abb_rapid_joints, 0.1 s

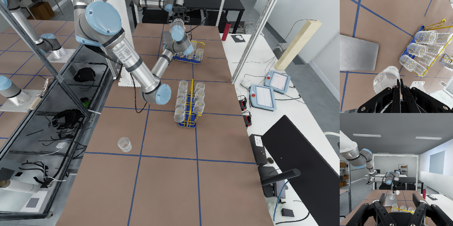R joints 44 -43 98 -3 119 32, 418 62 552, 2 100 -4, 100 -2 1, 88. L joints -81 -83 -114 -70 -163 -20, 388 589 268, -20 -44 -88, 33 -87 36, 6. Camera 403 -1122 1004, -2 57 -82, 100 5 1
T_ROB_R: MoveAbsJ [44.1,-43.2,98.0,-3.4,119.4,31.6], vmax, fine, tool0;
T_ROB_R: g_MoveTo 87.6;
T_ROB_L: MoveAbsJ [-80.6,-82.7,-113.8,-69.5,-163.2,-19.6], vmax, fine, tool0;
T_ROB_L: g_MoveTo 5.7;

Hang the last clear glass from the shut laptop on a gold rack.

T_ROB_R: g_MoveTo 87.4;
T_ROB_L: MoveAbsJ [-76.8,-89.3,-116.1,-58.1,-178.1,-28.4], vmax, fine, tool0;
T_ROB_L: g_MoveTo 0.1;
